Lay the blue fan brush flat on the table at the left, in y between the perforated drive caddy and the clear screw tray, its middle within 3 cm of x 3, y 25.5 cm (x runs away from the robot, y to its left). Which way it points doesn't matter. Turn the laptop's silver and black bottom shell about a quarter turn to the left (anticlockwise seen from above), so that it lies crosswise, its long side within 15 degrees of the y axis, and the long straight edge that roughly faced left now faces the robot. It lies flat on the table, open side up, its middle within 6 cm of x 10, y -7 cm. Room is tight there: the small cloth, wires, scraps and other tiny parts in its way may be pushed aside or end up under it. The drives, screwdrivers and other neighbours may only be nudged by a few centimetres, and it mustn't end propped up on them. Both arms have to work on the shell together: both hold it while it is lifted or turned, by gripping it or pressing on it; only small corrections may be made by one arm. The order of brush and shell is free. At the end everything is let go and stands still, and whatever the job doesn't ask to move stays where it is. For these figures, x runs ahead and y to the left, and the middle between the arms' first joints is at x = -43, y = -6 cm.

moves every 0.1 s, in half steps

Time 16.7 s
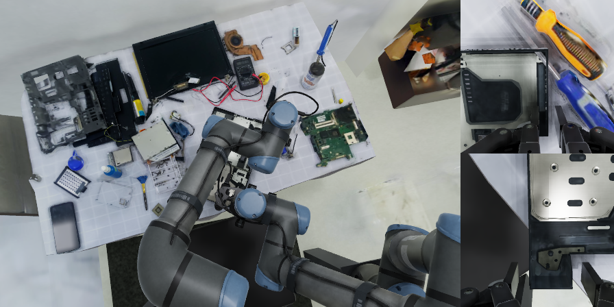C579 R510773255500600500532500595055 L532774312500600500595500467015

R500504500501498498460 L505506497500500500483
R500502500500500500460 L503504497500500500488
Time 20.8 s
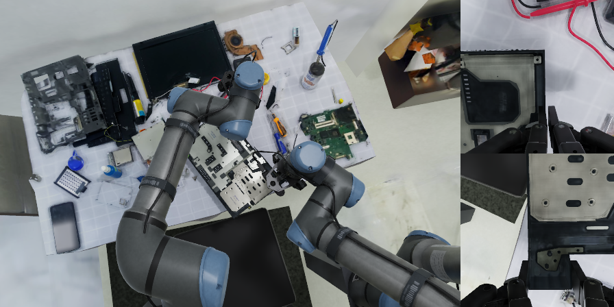C579 R543759283498600499435500576042 L506760332497600498576503565004

R523502589500438500490 L423502499500436500496
R508502588498438499490 L422500488500436500496
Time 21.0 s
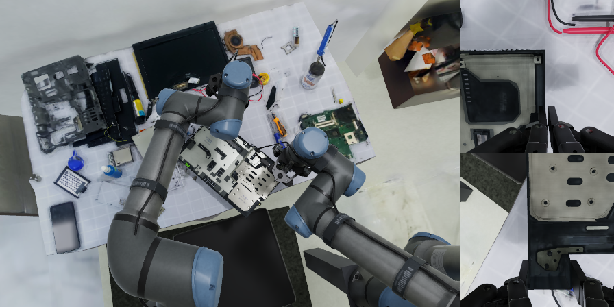C579 R545759291498600498421500561042 L499760332498600497561504579004

R501502590500438500490 L424500482500438500496
R489502589500436500490 L425500472500438500496
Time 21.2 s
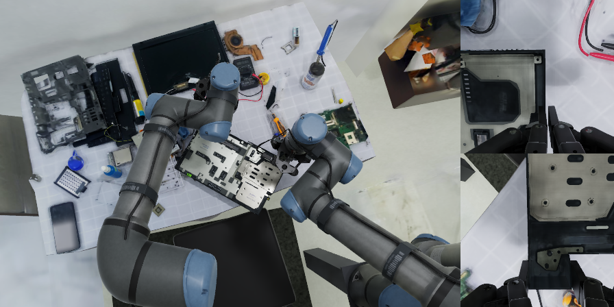C579 R545759300499600498410500544042 L491760330498600497544504590004

R483502587500436500490 L429500467501438498496
R470502583498438499490 L430502457501436498496
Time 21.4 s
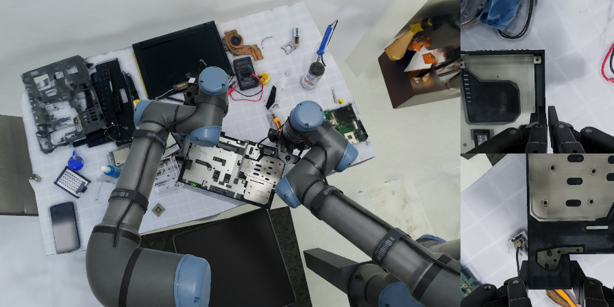C579 R543759308499600497403500525042 L484760327499600496525504597004

R465504579498438499490 L434502450501436498496
R455512570500440500490 L442508444500440500496
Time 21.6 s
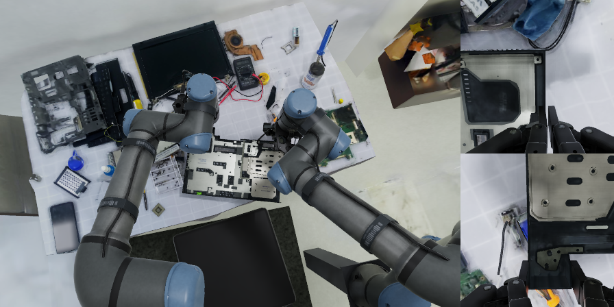C579 R539759315500600497400500505042 L478760322500600496505504600004

R453518565500442500490 L449512442500444500496
R455524549500452500490 L461520450500452500496
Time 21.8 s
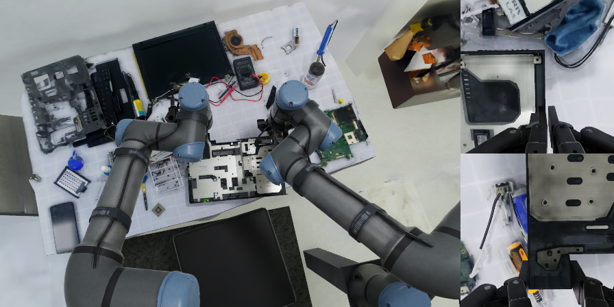C579 R536760319500600497400500491042 L475761318500600496492504600004

R461526538498460499490 L470520455502460501496
R472522523500474500490 L482518469500472500496
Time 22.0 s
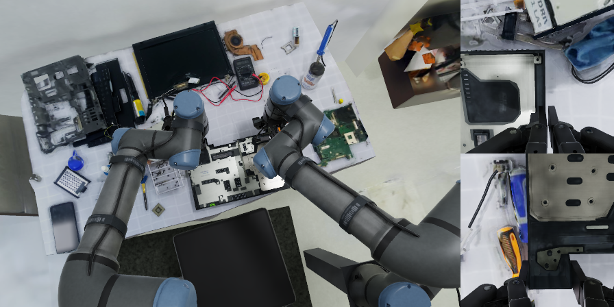C579 R532762324500600497403500476042 L471763312501600497476503597004

R476518516500480500490 L484514476500480500496
R489512507500492500490 L492508491500492500496
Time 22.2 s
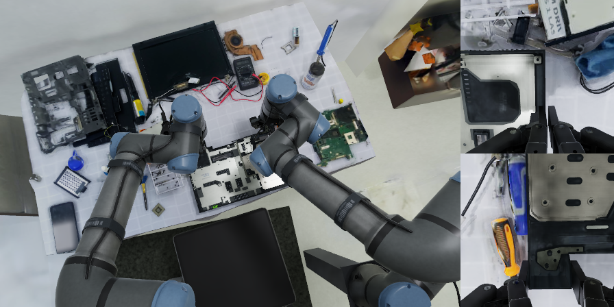C579 R530763325500600498404500471042 L470764311501600497470504595004

R495508503 L497504497
hold
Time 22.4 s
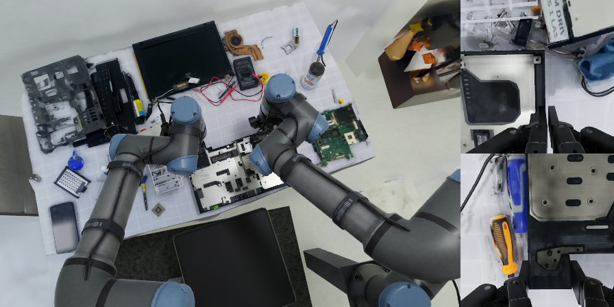C579 R529764326500600497405500470042 L470765310501600497470503595004

hold
hold
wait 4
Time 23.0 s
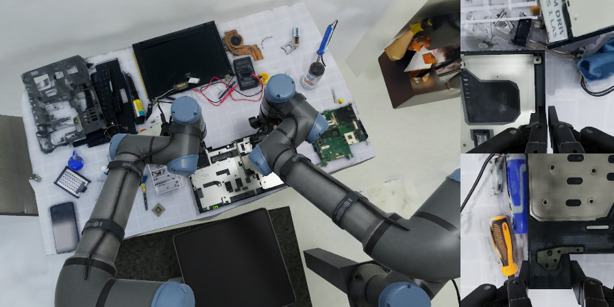C579 R529764325501600497405500470042 L470765311501600497470503595004

hold
R502506494 L501508496
R503514490 L502514494
R502520488 L502522494500502500496
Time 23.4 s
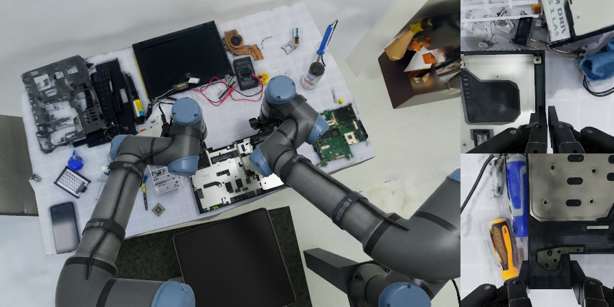C579 R530766325501600497404500470042 L470766310501600497470503595004

R500520492500502500490 L499522496
R500522494 L499524497
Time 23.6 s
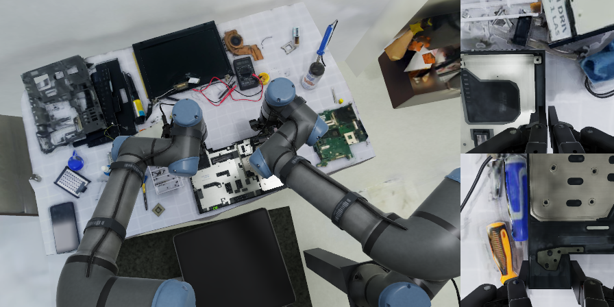C579 R530768324501600497404500471042 L470768310501600497471503596004

R499522496 L499524497
R500520500 L501526498
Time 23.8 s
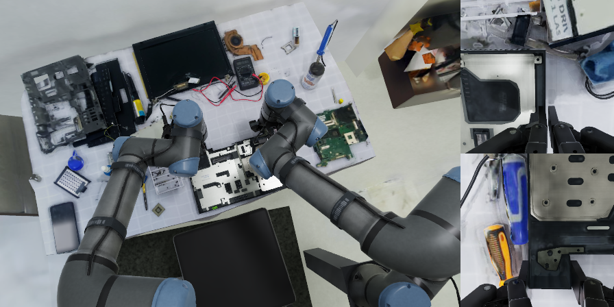C579 R530770324501600497404500471042 L471769310501600498471502596004

R501518503 L503528499
R501516503 L503530499
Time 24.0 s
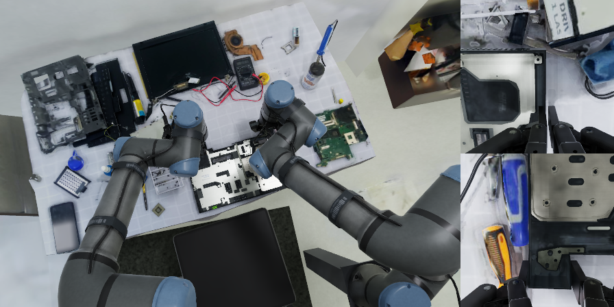C579 R530771324501600497404500471042 L471769310501600498471502596004

R500500500 L500500500500500500496
R500500500 L500500500
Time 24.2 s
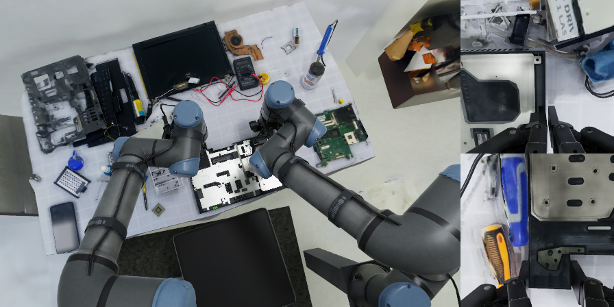C579 R530772324501600497404500471042 L471769310501600498471502596004

hold
L499496497
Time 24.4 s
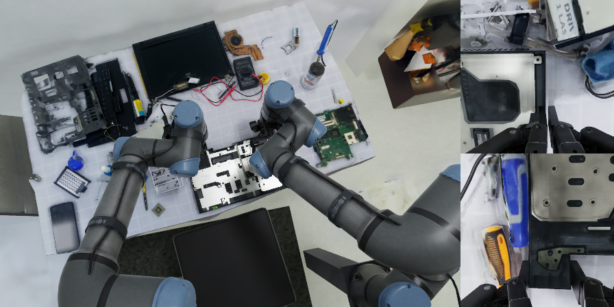C579 R531772324501600497404500471042 L471769310501600498471502596004

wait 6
R499498502
R501500504500498500490 L501500498498498499496
R500500506 L503500499498496499496
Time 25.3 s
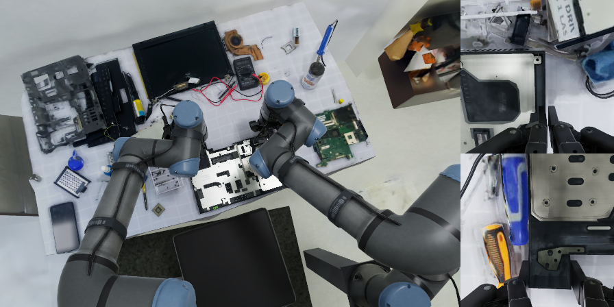C579 R530771325501600497404500470042 L471769310501600498471502596004

R501500509500496500490 L503500497
R502502507498496499490 L503504499498496499496
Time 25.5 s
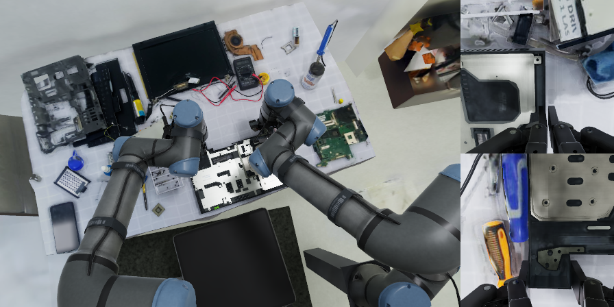C579 R530771325501600497405500469042 L471769310501600498470503595004

R502502507 L503506497498496499496
R503504505498496499490 L503508497497494501496
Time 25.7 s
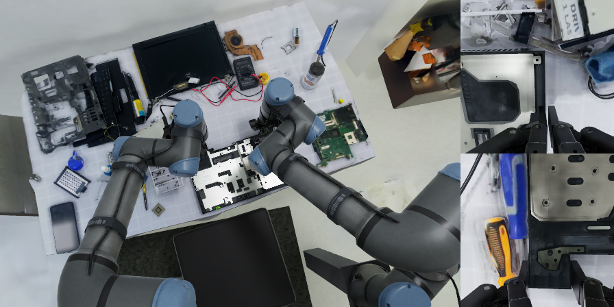C579 R530771326501600497405500468042 L471769310501600497468503595004

R503504505 L503510497
R501502503 L501510496
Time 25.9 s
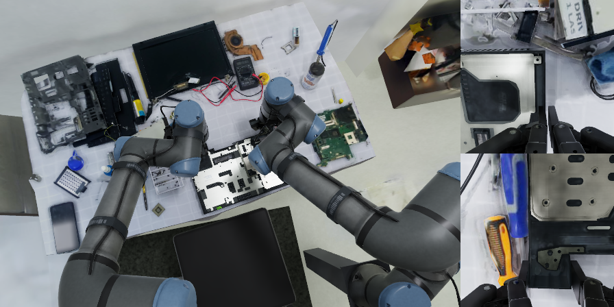C579 R530772326501600497406500467042 L472769310501600497467503594004

L500506500
L501506498
